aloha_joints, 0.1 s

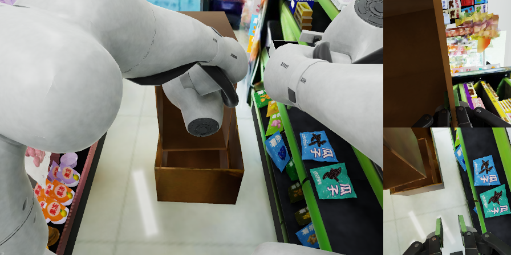R joints -12 -39 4 -157 9 144 -7, 436 -277 804, 44 -2 -90, -9 -100 -2, 29. L joints -24 6 -6 -128 142 131 118, 652 -51 826, 100 -4 -4, 4 0 100, 8. Camera -127 3 1286, 70 -2 -71, 0 -100 3
[-0.418, 0.111, -0.099, -2.240, 2.483, 2.287, 2.057, 0.09, -0.207, -0.678, 0.073, -2.740, 0.153, 2.516, -0.131, 0.33]

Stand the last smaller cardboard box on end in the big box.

[-0.423, 0.144, -0.101, -2.258, 2.558, 2.222, 2.004, 0.00, -0.207, -0.678, 0.073, -2.740, 0.153, 2.516, -0.131, 0.33]
